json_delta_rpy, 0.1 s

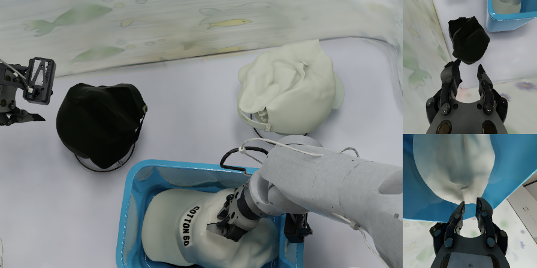R 314 -12 181, -14 45 -88, -90 32 30, 25. L 548 274 293, -4 -53 -85, -96 25 -12, 36. Camera 193 41 1269, 26 -4 -96, -14 -99 0

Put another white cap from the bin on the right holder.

{"right": {"position": {"x": 0.4, "y": -0.7, "z": -0.5}, "grip": 0.00}}
